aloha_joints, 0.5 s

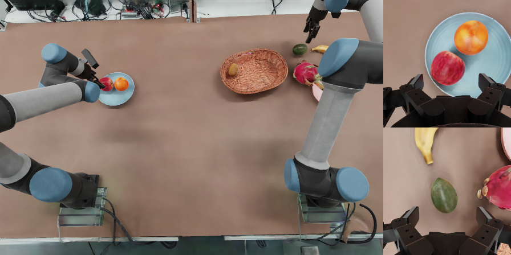R joints -192 -43 57 -92 -91 86, 749 -554 120, -21 3 -98, -97 15 21, 85. L joints -197 -78 127 -153 -96 36, 516 487 107, 21 -17 -96, -80 -60 -7, 85. Camera -101 4 1053, 36 3 -93, 0 -100 -3
[-3.432, -1.357, 2.212, -2.677, -1.671, 0.633, 1.00, -3.354, -0.747, 0.989, -1.598, -1.580, 1.509, 1.00]

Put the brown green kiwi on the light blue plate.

[-3.573, -1.200, 1.940, -2.567, -1.652, 0.683, 0.99, -3.354, -0.747, 0.989, -1.598, -1.580, 1.509, 1.00]
